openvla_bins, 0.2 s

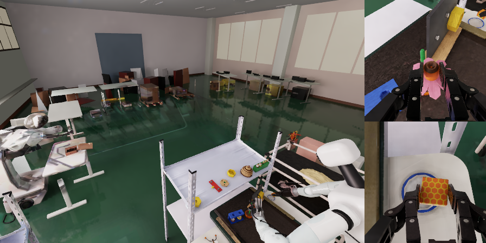R 916 721 1741, -30 43 85, 89 -20 42, 37. L 585 691 1428, 24 11 96, 96 13 -26, 22. Camera 1421, 0 -91 -42

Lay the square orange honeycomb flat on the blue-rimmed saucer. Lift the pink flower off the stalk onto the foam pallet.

116 127 130 129 140 134 1 124 145 124 129 119 124 0
